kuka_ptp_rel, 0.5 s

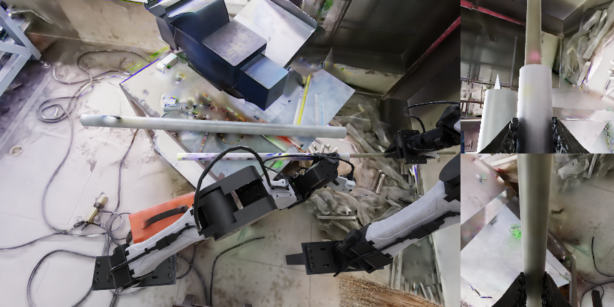R joints -44 112 76 -51 -14 46, 288 -502 22, 18 14 -97, -98 1 -18, 14. L joints -69 149 95 37 -16 67, 286 -322 15, 59 -75 -29, -42 3 -91, 25. Camera -1 54 699, 42 -6 -90, -6 -100 3

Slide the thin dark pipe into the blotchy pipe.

R: PTP_REL {A1 9.71, A2 -9.08, A3 -11.43, A4 4.80, A5 1.07, A6 10.37}
R: GRIP(0.0)
L: GRIP(0.0)
